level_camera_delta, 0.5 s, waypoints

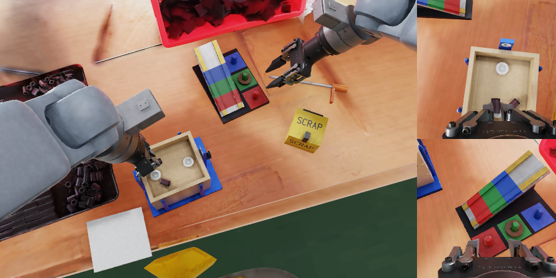R 147 744 437, -56 83 -1, 3 4 100, 42. L -109 699 212, 18 98 11, 51 0 -86, 12. Camera 837, 0 94 35, 100 0 0

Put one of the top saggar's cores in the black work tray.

R560422355500474539500 L298511548502496498488
